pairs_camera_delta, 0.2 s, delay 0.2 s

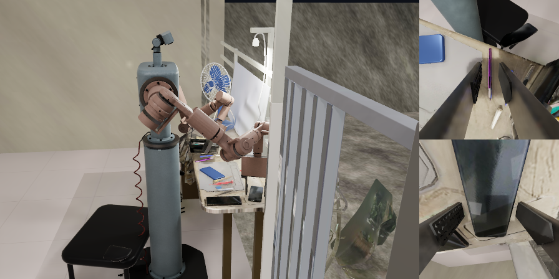R 224 259 1802, -3 98 19, 98 6 -19, 81. L -26 63 2188, -44 89 8, -47 -30 83, 25. Camera 875, 0 -94 -34

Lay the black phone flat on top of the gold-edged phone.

R: position x=+0 y=+0 z=+0 rotation rx=+0.0 ry=+0.3 rz=-0.1 grip=-3 | L: position x=+0 y=+0 z=+0 rotation rx=+0.1 ry=-0.1 rz=+0.1 grip=-1
